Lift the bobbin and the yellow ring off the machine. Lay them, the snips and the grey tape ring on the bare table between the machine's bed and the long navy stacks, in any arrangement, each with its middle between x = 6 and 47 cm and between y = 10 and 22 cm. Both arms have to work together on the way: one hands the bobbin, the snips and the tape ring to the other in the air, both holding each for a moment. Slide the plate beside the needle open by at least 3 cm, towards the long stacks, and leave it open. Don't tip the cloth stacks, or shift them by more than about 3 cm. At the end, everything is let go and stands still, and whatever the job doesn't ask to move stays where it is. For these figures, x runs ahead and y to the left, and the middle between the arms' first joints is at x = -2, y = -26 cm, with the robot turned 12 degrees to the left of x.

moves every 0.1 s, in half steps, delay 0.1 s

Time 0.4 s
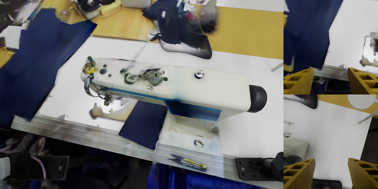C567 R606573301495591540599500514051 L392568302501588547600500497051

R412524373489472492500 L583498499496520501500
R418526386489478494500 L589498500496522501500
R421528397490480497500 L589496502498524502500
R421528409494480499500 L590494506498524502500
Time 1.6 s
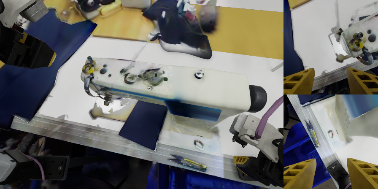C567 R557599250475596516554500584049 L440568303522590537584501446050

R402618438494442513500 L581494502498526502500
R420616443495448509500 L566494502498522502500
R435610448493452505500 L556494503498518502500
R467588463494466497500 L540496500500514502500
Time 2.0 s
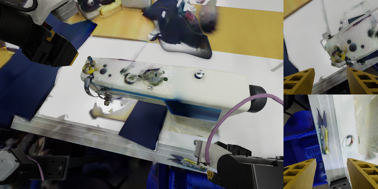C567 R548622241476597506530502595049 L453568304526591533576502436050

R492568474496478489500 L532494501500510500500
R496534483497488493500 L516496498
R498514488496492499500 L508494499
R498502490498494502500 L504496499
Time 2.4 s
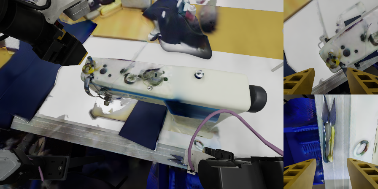C567 R547633239482598502521501598049 L458568305527591532573502432050

R497500491 L504496499
R499500492 L504496499
R499500492 L504496499
R499498494 L504498499
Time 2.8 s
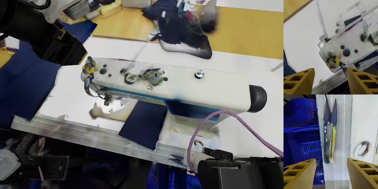C567 R547633238482598502520502598049 L458568305527591532573502432050

R501500496
hold
hold
hold
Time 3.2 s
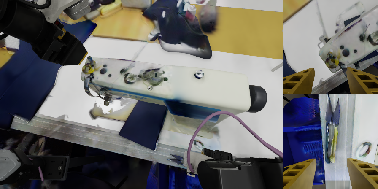C567 R546633237482598501519502598049 L458568305527591531573502432050

hold
R494516497490510497500 L495510505496462497500
R487532492483520491500 L490520511493426495500
R492550497487518480500 L489532508488412496500
R500560502494512471500 L485544506486410498500
R497542504497508477500 L485550504484414500500
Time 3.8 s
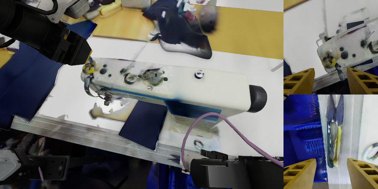C567 R547639236490599497522506597049 L459569304522592533588497452050

R489520504500506488500 L486550500484418502500
R483506505499506496500 L488548498484428502500
R485506506499506496500 L488548498483436504500
R489510504499506492500 L488546500486462510500
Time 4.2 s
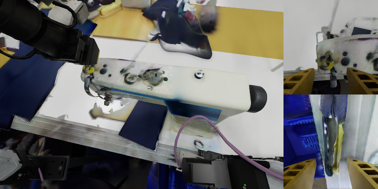C567 R547644236498600496523504597049 L460575304512594531599492485050

R491510505499504492500 L490544500490484515500
R491512505499504492500 L488538500492494515500
R495516503500504490500 L486532498494496513500
R497516504501504492500 L484528500494496513500
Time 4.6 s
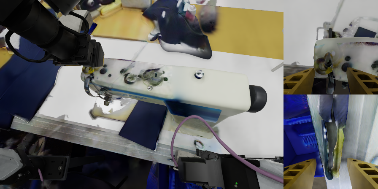C567 R547645236502600496524503597049 L460580304508596527600494494050

R497516504501504494500 L484530500494496513500
R497516504 L484530500494496513500
R497516506 L484530500494496513500
R497516506 L484530498494496513500
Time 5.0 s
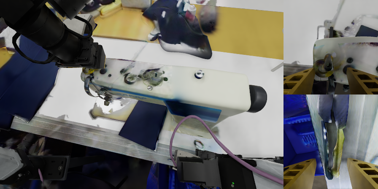C567 R547645236504600496524503597049 L460582304506597524600496494050

R497516506 L484530498494496513500
R497516506 L484526498496496512500
R497516506 L484522500496496512500
R497516506 L484522500496496512500
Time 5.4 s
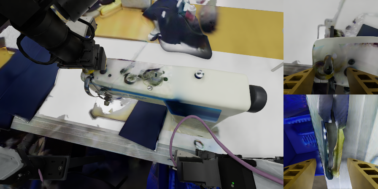C567 R547645236504600496524503597049 L460584304504597524600497494050

R497516504 L484522500496496512500
R497516504 L484522500496496512500
R497516506 L484522498496496512500
R497516506 L484520498497496510500
R497516506 L486520498495496509500
R497516506 L488520496493498507500
R497516506 L488520496493498507500
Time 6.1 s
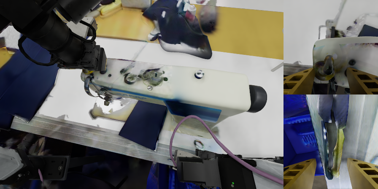C567 R547645236504600496524503597049 L460584304503597525600499493050

R497516504 L494508497497498504500
R497516504 L500494498500498500500
R497516506 L496494499
R497516506 L492492499
R497516506 L484494498500496500500
R497516506 L479496495500494500500
R497516506 L479500495498494502500
R497516504 L479506495495494503500
R497516504 L480510497495494505500
R497516506 L481516495493496505500
